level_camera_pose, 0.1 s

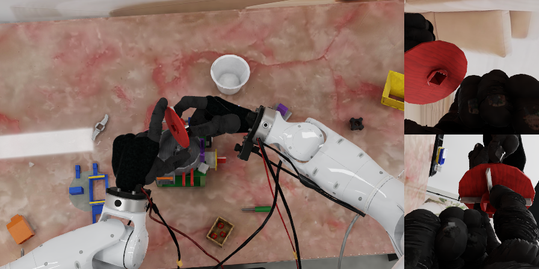R -42 915 357, -79 -40 -47, 57 -21 -79, 21, tips 14 -129 196, 9 -164 196, 8 -122 129, 21 -120 123, 32 -118 111. L -72 931 354, 74 30 61, -40 -53 75, 82, tips -41 94 192, -36 199 196, -1 122 126, 9 123 120, 18 125 100. Camera 1214, 0 94 35, 100 0 0
R489729339421460453557479421021t500500500i500500500m500500500r500500500l500500500 L482733339574530561460447575082t500500500i500500500m500500500r500500500l500500500

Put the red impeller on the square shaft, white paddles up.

R489729339421460453557479421012 L482734339574530561460447575091t497498499i498502500
